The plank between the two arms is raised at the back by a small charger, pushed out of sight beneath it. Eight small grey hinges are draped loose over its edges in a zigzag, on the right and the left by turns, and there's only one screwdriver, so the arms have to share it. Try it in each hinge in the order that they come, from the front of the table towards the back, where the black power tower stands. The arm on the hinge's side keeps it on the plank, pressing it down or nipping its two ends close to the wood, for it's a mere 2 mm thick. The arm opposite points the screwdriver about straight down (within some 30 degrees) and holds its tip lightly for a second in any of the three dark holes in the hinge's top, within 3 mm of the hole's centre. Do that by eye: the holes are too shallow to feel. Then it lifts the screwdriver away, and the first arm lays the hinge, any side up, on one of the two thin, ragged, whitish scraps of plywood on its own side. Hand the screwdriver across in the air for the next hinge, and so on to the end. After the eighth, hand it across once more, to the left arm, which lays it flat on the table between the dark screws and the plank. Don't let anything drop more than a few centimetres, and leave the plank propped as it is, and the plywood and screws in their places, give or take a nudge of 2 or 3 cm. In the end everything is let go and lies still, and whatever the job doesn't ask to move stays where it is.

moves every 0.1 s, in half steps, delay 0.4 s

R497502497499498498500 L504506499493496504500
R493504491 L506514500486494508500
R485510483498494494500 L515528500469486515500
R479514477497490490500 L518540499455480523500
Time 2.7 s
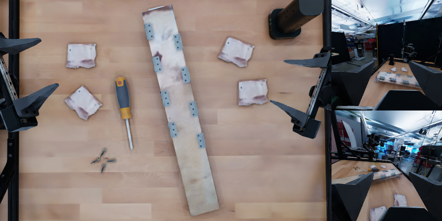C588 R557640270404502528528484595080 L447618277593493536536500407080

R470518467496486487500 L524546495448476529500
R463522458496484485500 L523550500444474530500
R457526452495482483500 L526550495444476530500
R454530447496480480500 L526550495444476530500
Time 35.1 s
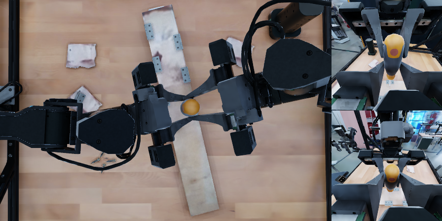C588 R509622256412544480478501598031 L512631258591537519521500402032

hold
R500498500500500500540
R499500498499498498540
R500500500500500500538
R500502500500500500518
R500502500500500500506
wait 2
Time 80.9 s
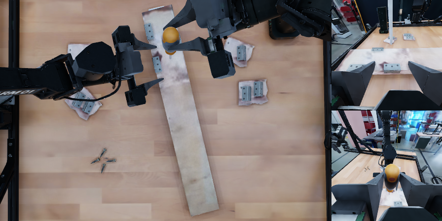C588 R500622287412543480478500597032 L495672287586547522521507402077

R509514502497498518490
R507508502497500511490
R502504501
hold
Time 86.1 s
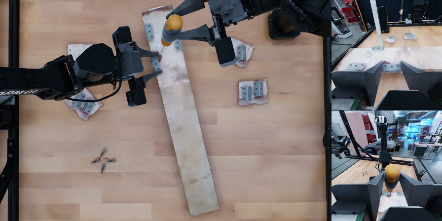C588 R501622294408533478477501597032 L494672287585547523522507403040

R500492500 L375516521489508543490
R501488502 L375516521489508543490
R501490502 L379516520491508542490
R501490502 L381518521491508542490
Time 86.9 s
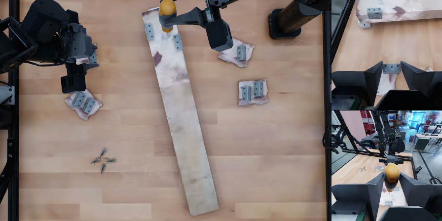C588 R499620298412543479477500597032 L451676293551586506510501400040

L504508505
L505498505
L503498503
L502498506
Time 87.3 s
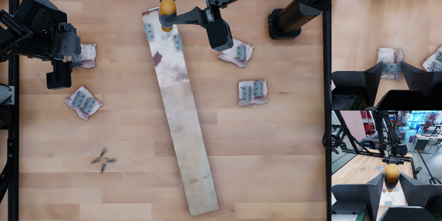C588 R499619298412543479477500597032 L440685294542591502507499400040

L501498504
L503496503
L503496503
L502498506
L504496505
L503496503
L503498503
L502498506
L501498504
L501498502502500499525
L503496503502500499525
L503496503502500499519
L503496503
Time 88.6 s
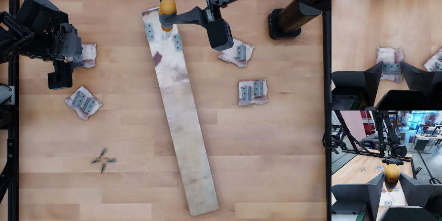C588 R499619299412543479477500597032 L441685294543590502507499400040

hold
hold
hold
L501484502
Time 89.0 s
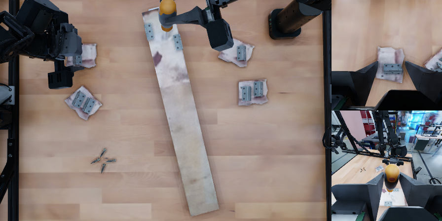C588 R499619299412543479477500597032 L441685295543590503507500400062

L500470500
L517438501502498491500
L533414499501496483500
L560400500504494470500
L579398500506494461500
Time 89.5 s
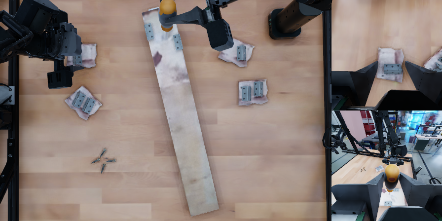C588 R499619299412543479477500597032 L441683295543590503507500400063

L588396502506494457500
L588396502506492455500
L588396502506492455500
L586396503506492457500
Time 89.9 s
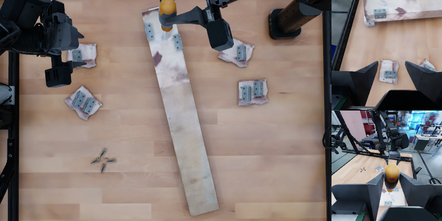C588 R499619299412543479477500597032 L449667295555583506510501400063

L587396505506492457500
L588398504506492457500
L592422509505494467500
L596444514504496476500
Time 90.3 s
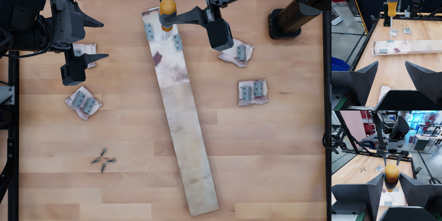C588 R499619299412543479477500597032 L467647295577562513516501401063

L592474517501498489500
L585490520
L561500516
L543500511
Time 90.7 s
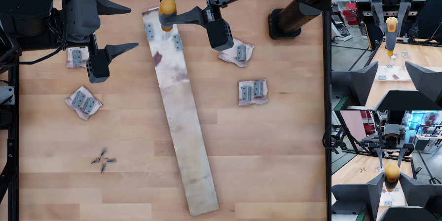C588 R499619299412543479477500597032 L486629297590540519521500402063

L520498505
L506500500
hold
hold
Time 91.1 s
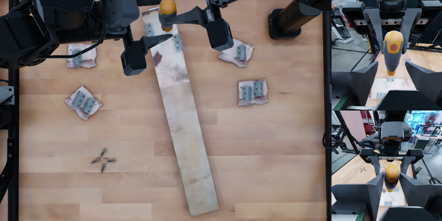C588 R499619299412543479477500597032 L500628300590538520521500402063

hold
hold
hold
hold
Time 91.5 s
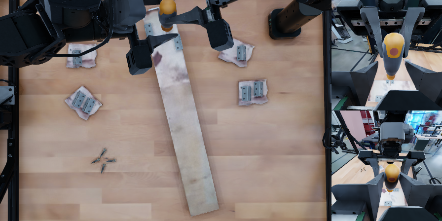C588 R499619299412543479477500597032 L502628300590538520521500402063

L498496501500500500460
L496496501500500500460
L498494501499500498467
L500498500500500500486
L500498500500500500488
L502498499500500500488
L500500500500500500488
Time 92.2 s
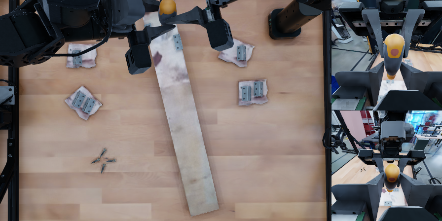C588 R499619299412543480477500597032 L502628300590538520521500402032

hold
hold
hold
hold
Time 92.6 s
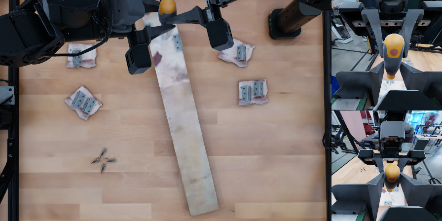C588 R499619299412543480477500597032 L502627300590538520521500402032

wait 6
R500500500500500500540
R499500498500500500540
R500502500500500500538
R500500500500500500518
R500498500500500500506
hold
hold
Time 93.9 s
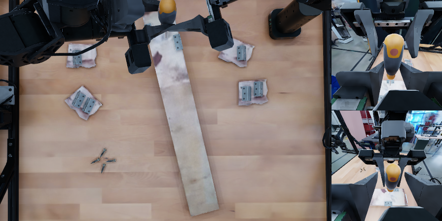C588 R499619299412543479477500597066 L502627300590538520522500402032

hold
R514500504
R527502507
R552518514
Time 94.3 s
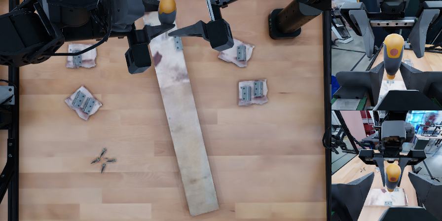C588 R499619298412543479477500597077 L502627300590538520522500402032

R571536515502500499500
R544578510504500499500
R506610500506500498500
R486628496506500498500
R487628498506500498500
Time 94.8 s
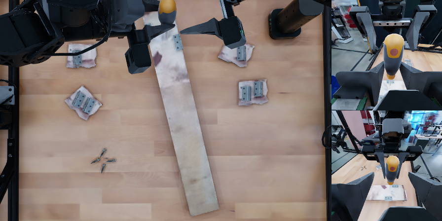C588 R506621300412543480477500597077 L502627300590538520522500402032

R487628498506500498500 L499502498501500498490
R484626496505500496500 L499506498500500494490
R487608498 L497514497502500487490
R489586499504502499500 L495518497505500480490
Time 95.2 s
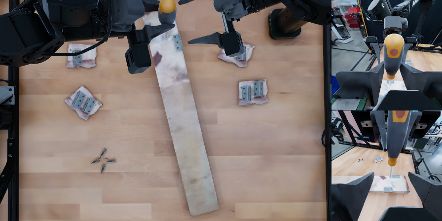C588 R509642300412544481477496597077 L502627300590538520522500402032

R494556500 L495526495506500477490
R496534501 L493528496506500476490
R500514500 L492526494506500477490
R499506498 L492524494504502478490
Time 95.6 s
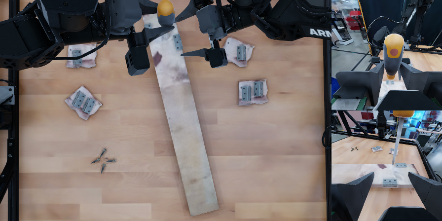C588 R506666300413546482477494597077 L501629300592532521522500402032

L495516497504502484490
L497512497502500491490
L499504498
hold
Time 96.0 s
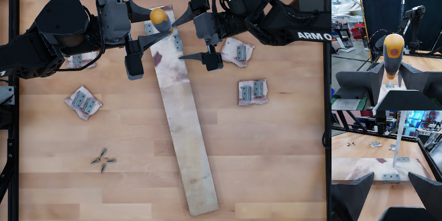C588 R506672299413546483477493597077 L500634299596516522522500402032

hold
hold
hold
R501502502500500500460
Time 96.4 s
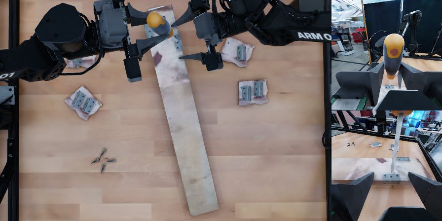C588 R506672299413546483477493597077 L500636298597510521522500402032

R500506500500498500460
R500506500500500500461
R500502500500500500480
R500502500500500500487
R501502502500500500487
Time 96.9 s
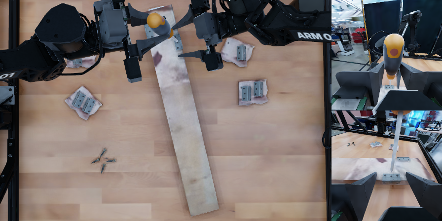C588 R506672299413546483477493597056 L500636298597510521521500402032

R500502500499500498487
hold
hold
hold
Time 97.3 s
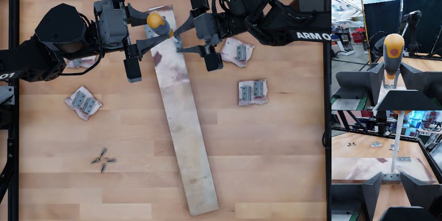C588 R506672299413546482477493597040 L500636298597510521521500402032

hold
L501506502
L501514502
L501518502
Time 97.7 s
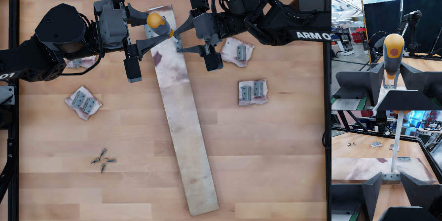C588 R506672299413546482477493597040 L500636298597510521522500402032

L500516500
L502514499
L502512499
L500506500
L500504500
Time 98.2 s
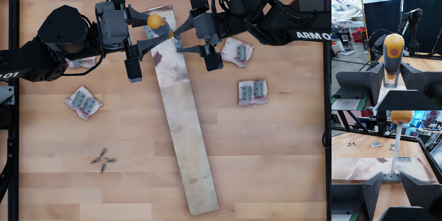C588 R506672299413546482477493597040 L500639299597510522522500402032

hold
hold
hold
hold
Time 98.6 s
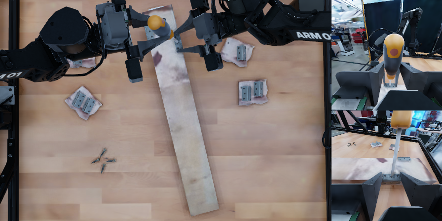C588 R506672299413546482477493597040 L500640299597509522522500402032

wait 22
L498490499
L498480499
L495458504501500502490
L494440508499500504490
R507488502 L494444523498500513490
R511476501 L494460537496500524490
R535476500501506483490 L493470541495500526490
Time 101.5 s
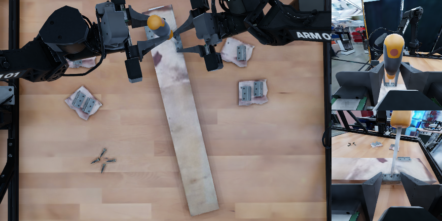C588 R506672299413546482477493597040 L499639299597511522522500402032

R555482497503512466490 L494474537494500524490
R571502492502516449490 L495480526496500516490
R574518491502518441490 L498482515499502511490
R576522489501518439490 L500490506
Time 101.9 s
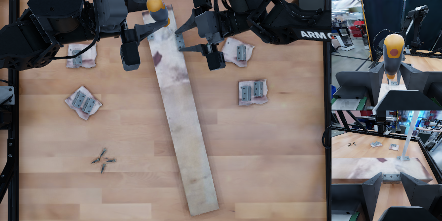C588 R508670299414548483478494597040 L498630304595524521522500402032

R578524488501520439490 L499492502
R576526489501520439490 L500494500
R576528491503520439490 L500492500
R557540494503512460490 L500492500
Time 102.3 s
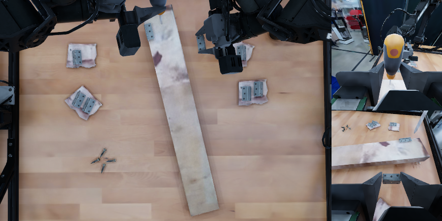C588 R522672298436576492487499599040 L498628309591535520522499402032

R537552498501506481490 L500492500
R514544498 L500496500
R502528499 L502496499
R498510501 L500498500
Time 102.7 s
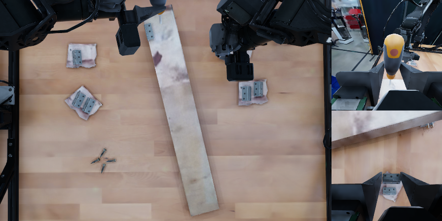C588 R537677296472596500499500600040 L497628309591536520521499402032

hold
hold
hold
hold
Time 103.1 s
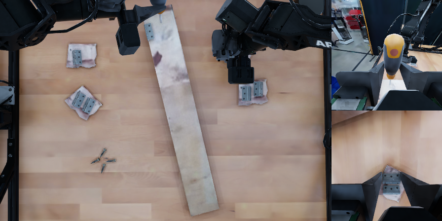C588 R541685295477597500501500600040 L498627309591535520521500402032

R498498501500500500525
R498500501500500500525
R498498501500500500519
hold
hold
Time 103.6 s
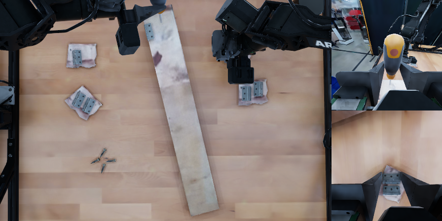C588 R541685295477597500501500600042 L498627309592535520521500402032

hold
hold
R500486500
R502470499
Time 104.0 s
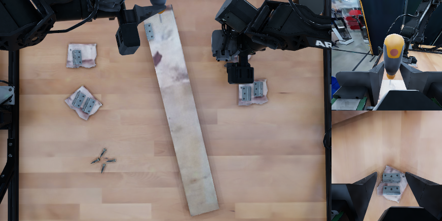C588 R541685295477597500501500600063 L498627309592535520521500402032

R489434505499498511500
R480408512499496519500
R462388521497490534500
R450384529496486545500
R443380533495486549500
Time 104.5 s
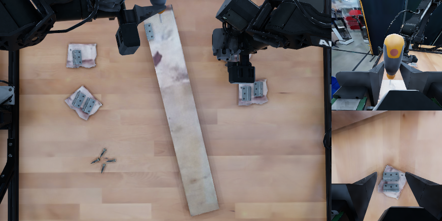C588 R541681295476597500501500600063 L498627309592535520521500402032

R444382530495486547500
R445380532495486549500
R447382532495486549500
R444382530495486549500
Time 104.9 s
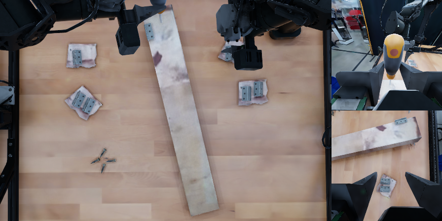C588 R532659300453588496494502600063 L498627309592535520521500402032

R444382529495486547500
R430404518496488538500
R417428507496492528500
R412462492498494515500
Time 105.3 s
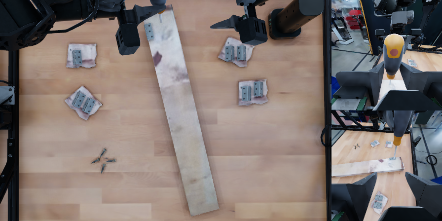C588 R521636307427567487484502599063 L498627309592535520521500402032

R417488484
R437500485
R457498489
R480498497
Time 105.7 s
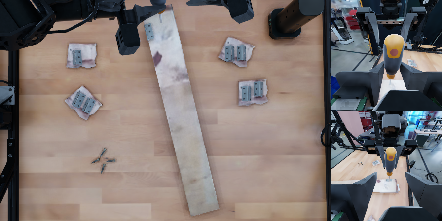C588 R506619310414547480478500597063 L498627309592535520521500402032

R494500500
hold
hold
hold
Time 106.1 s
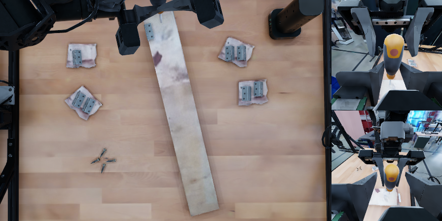C588 R494618308414547479477500597063 L498627309592535520521500402032

hold
R503500497498500501460
R505498496498500501460
R504500499500500500467
R502500501500502500487
